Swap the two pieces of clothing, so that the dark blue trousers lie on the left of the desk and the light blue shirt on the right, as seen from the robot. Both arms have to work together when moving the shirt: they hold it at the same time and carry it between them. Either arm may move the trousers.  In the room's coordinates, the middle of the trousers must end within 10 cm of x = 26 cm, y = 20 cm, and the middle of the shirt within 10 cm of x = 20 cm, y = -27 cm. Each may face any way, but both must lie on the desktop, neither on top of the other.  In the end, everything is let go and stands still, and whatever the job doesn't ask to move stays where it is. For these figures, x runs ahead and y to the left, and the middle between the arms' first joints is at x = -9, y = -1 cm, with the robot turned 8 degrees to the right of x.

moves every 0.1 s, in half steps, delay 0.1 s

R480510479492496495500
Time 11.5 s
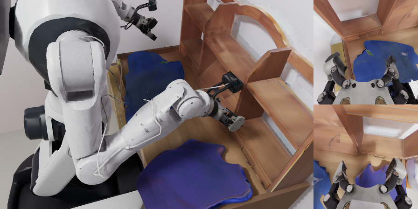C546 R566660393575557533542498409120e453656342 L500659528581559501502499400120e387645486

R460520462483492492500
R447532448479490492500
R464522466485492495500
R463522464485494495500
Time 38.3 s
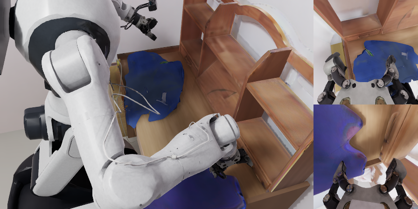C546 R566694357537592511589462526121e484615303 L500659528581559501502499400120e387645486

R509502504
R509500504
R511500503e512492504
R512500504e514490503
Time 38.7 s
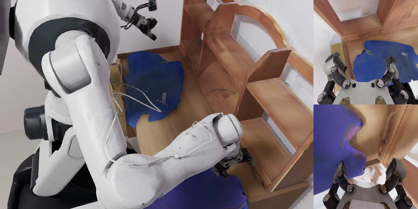C546 R568694358537592510589462526121e485616304 L500659528581559501502499400120e387645486

R514502503
R514502503
R508500502
hold
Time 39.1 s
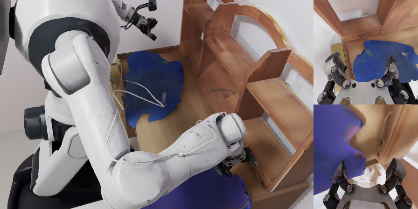C546 R570694359537592510589462526121e487615305 L500659528581559501502499400120e387645486

R500502500
R500504500
R500500500
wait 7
R486474497
R472448494502500496500
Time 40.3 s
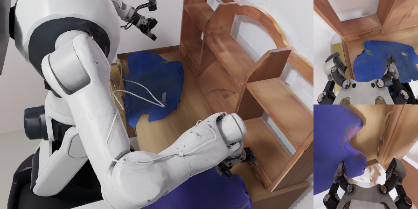C546 R570693358537592510589462526120e487614304 L500659528581559501502499400120e387645486

R458448489504500491500
R441466480503500489500
R437482483502498492500
R435488482502498492500
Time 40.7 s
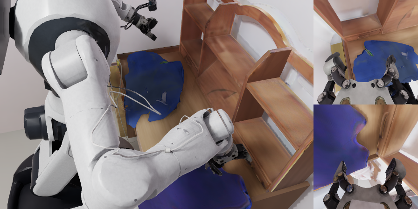C546 R562684356543589512586455524120e481602297 L500659528581559501502499400120e387645486

R429492481503498489500
R421494476501498490500
R440498483500498496500
R441498485501498494500
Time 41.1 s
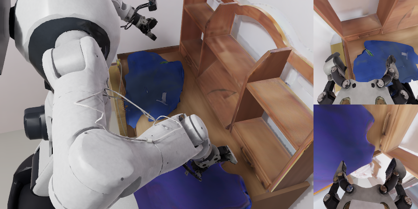C546 R549682352550585514582448523120e475584293 L500659528581559501502499400120e387645486

R436494484503498489500
R420498477502498492500
R441500485
R443504484501500497500
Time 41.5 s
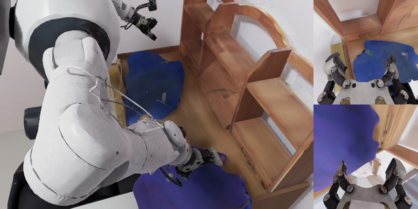C546 R538681349556581517578441522120e473572294 L500659528581559501502499400120e387645486

R437500483502500492500
R419504480501500497500
R441504485
R444504486501500497500
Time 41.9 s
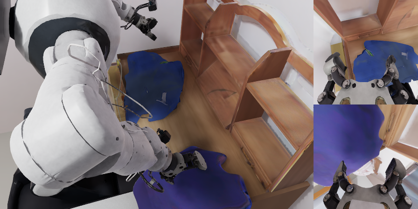C546 R526681346560578517575438522120e472565296 L500659528581559501502499400120e387645486

R437502483503500493500
R418508478501500497500
R442504482
R443506484502500499500
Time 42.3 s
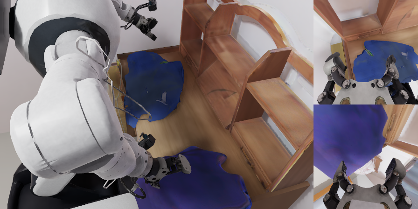C546 R515681343563575519572434521120e473562297 L500659528581559501502499400120e387645486

R437502483501500494500
R421510476501502497500
R444508486
R446516484502500496500
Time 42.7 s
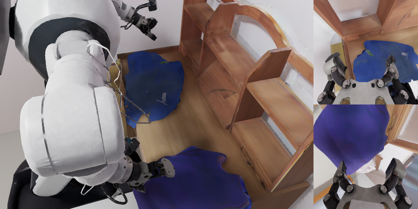C546 R503681340566572519569431520120e474565296 L500659528581559501502499400120e387645486

R441520485503500489500
R432528481503502493500
R439536486504500491500
R442544487503500486500
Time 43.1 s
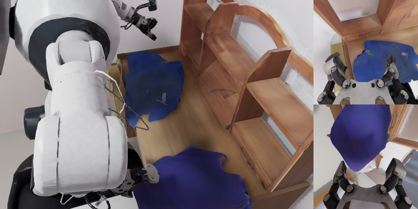C546 R492684337572567521564425519120e474575294 L500659528581559501502499400120e387645486

R454538491504500491500
R472546496504500491500
R485552495504500488500
R488544500504500491500
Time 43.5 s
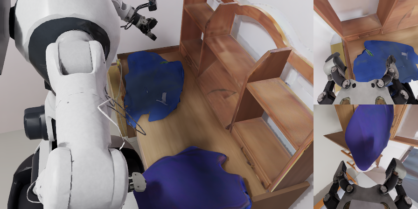C546 R485692335577560522557420517120e472591292 L500659528581559501502499400120e387645486

R496536500502500492500
R498534501505500492500
R500532500505498492500
R496526498504498495500
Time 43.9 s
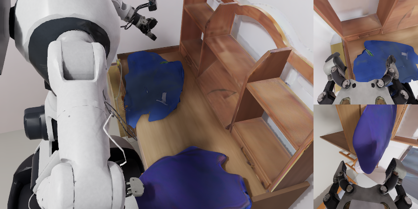C546 R484700335581555523552416516120e469601293 L500659528581559501502499400120e387645486

R495520496505500497500
R494514494e445498492
R495512492503502498500e449498494
R494512490
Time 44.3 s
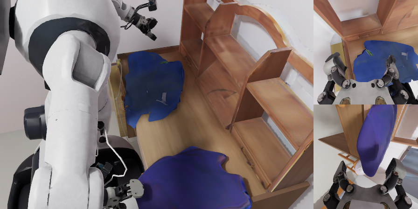C546 R484703336582552525550414514120e461604292 L500659528581559501502499400120e387645486

R496514493499502498500
R501514497500500496500
R504510500
R503504501
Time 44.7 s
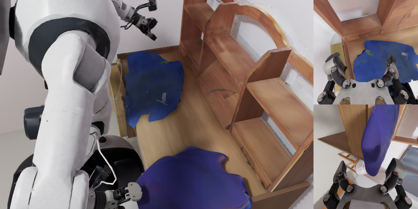C546 R484706335583550524548414514120e455605292 L500659528581559501502499400120e387645486

hold
hold
hold
R517498504502500492500
R531498509506500482500
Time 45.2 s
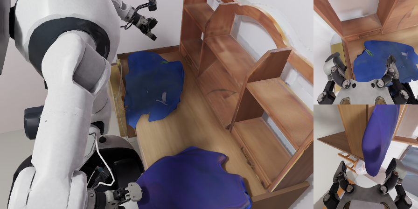C546 R484706335584549525547413514120e452605292 L500659528581559501502499400120e387645486

R538498507506502480500
R535498499504504481500
R536498501504502481500
R532498499504502483500
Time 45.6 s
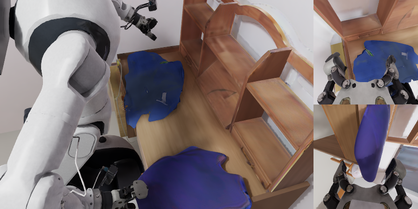C546 R491706338589536528535407510120e439609295 L500659528581559501502499400120e387645486

R524498497501504487500
R521498499501504490500
R519498504504500491500
R520496502504500491500e456518528
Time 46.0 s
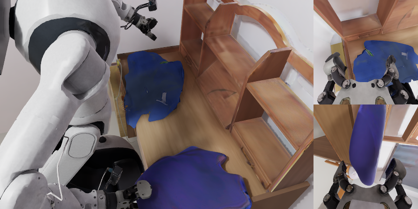C546 R495706339592528528527404508120e429613299 L500659528581559501502499400120e387645486

R517496497502504492500
R512498497501502494500
R514498503501500494500e473516521
R516498499502502492500e469520529
